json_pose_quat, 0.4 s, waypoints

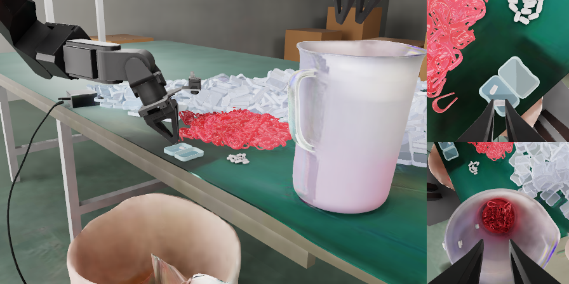R 451 -318 300, 9 24 -97, 94 -34 0, 33. L 342 20 33, 30 -26 -92, -67 -75 -1, 14. Camera -161 -726 337, 60 73 -33, 77 -63 1
{"right": {"position": [0.451, -0.318, 0.300], "rotation": [0.073, -0.812, -0.570, -0.104], "gripper": 0.033}, "left": {"position": [0.342, 0.020, 0.033], "rotation": [0.069, 0.914, -0.350, 0.192], "gripper": 0.014}}

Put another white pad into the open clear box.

{"right": {"position": [0.451, -0.317, 0.299], "rotation": [0.073, -0.811, -0.571, -0.103], "gripper": 0.034}, "left": {"position": [0.337, 0.020, 0.027], "rotation": [0.072, 0.915, -0.352, 0.186], "gripper": 0.009}}
